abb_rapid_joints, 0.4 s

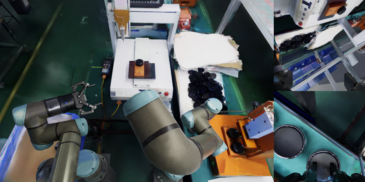R joints 28 -103 149 -136 -90 -7, 244 -393 33, 0 0 -100, 82 57 0, 25. L joints 103 -126 148 -163 -156 69, 277 159 370, 52 -81 -26, 79 33 52, 87. Camera -107 -27 993, 54 0 -84, 2 -100 1
T_ROB_R: MoveAbsJ [27.8,-103.5,148.7,-135.8,-90.5,-6.6], vmax, fine, tool0;
T_ROB_R: g_MoveTo 24.6;
T_ROB_L: MoveAbsJ [102.9,-126.4,148.0,-162.6,-155.6,69.4], vmax, fine, tool0;
T_ROB_L: g_MoveTo 87.5;

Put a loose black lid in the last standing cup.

T_ROB_R: MoveAbsJ [27.9,-105.6,147.5,-132.4,-90.5,-6.5], vmax, fine, tool0;
T_ROB_R: g_MoveTo 78.1;
T_ROB_L: g_MoveTo 87.6;
